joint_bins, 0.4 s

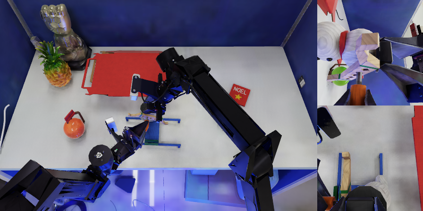R joints 28 124 126 -68 -28 -51, 408 5 181, 6 57 -82, 99 -10 1, 28. L joints -37 105 32 75 6 -89, 357 13 148, 73 -69 1, 0 1 100, 15. Camera 4 -4 846, 52 -4 -85, -7 -100 0

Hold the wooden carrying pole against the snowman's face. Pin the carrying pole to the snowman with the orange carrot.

129 126 124 129 125 129 81 130 131 133 126 127 128 0
